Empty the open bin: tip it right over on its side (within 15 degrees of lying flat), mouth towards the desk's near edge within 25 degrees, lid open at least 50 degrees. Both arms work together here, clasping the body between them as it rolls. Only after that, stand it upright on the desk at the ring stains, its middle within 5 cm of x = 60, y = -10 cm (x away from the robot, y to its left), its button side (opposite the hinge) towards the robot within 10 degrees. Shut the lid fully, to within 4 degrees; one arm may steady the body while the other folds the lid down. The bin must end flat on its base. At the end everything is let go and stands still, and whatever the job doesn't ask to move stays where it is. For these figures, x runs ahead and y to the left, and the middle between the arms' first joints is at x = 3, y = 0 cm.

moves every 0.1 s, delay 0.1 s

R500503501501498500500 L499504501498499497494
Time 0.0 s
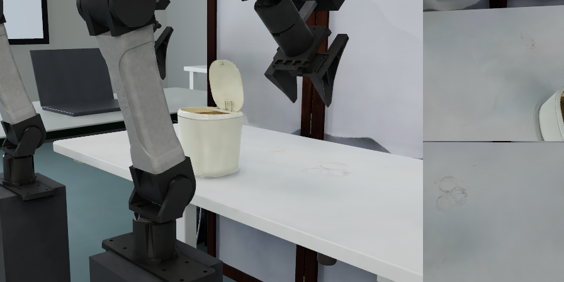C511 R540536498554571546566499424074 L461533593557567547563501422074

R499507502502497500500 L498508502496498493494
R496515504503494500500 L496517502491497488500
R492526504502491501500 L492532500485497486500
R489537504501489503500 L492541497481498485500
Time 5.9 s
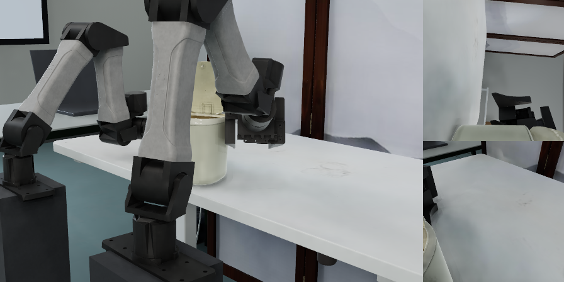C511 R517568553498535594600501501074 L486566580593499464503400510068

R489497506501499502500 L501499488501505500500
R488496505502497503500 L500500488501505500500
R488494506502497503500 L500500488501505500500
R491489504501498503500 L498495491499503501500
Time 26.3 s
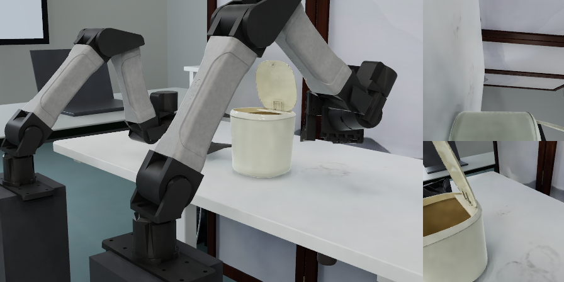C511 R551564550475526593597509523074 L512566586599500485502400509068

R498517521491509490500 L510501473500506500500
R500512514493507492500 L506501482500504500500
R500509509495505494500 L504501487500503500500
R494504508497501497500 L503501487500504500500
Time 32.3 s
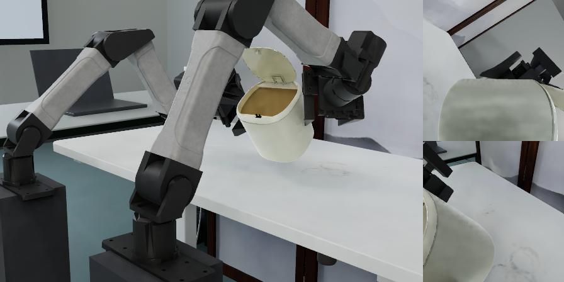C511 R556554549487534593599502513072 L521552570581487443460417461068

R473496512504488506500 L511498478522507482500
R473497512504488506500 L511499478522507481500
R474498513504488506500 L512500478522506481500
R475498514504488505500 L513502478522506481500
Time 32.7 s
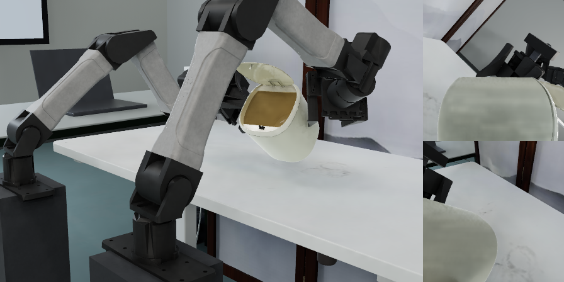C511 R557555549487534593599503512072 L523553570577488438447434447068

R476499514505488504500 L513504478522506481500
R476501515505488504500 L513506478523506482500
R476505515505488504500 L513509478522505482500
R475508515505488505500 L513510478523505480500
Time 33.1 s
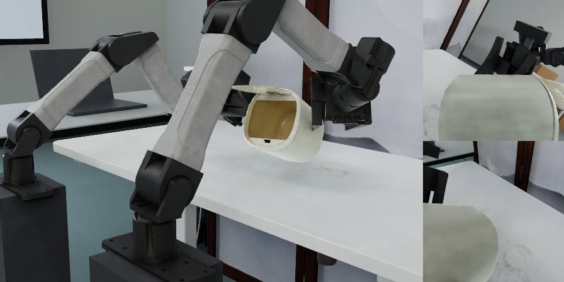C511 R560558549487534593599502513072 L525557570575490434438454436068

R475512515504487505500 L513512478523505479500
R474515514503487505500 L512513478521506481500
R473511514504488505500 L511509478517506485500
R473508514504488504500 L510506477514506487500
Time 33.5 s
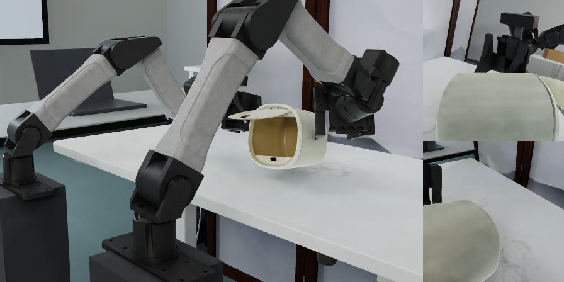C511 R561564550486533593599502514072 L527564570573492433433476430068

R472505513504488505500 L509503476512506489500
R472507512503489505500 L508503475510506491500
R472507513503489505500 L507503475509506492500
R471505513503489505500 L507502475508507493500
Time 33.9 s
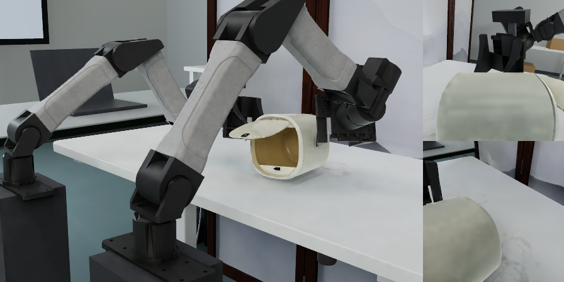C511 R562566550485533593599502515072 L528566570573492432432488428068

R471507513503489505500 L506504475506507494500
R471509512502489505500 L505506474505507495500
R470509512502489505500 L505506474504507496500
R470509512501490505500 L504505474503506498500
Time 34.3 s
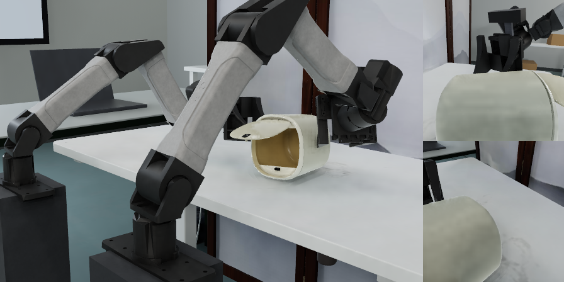C511 R562566550485532594599502516072 L528566571572492431431493428068

R470509512501490505500 L504505474503506498500
R470509512501490505500 L504505474502506498500
R470509512501490505500 L504505474502506499500
R470509512501490505500 L504505474502506499500
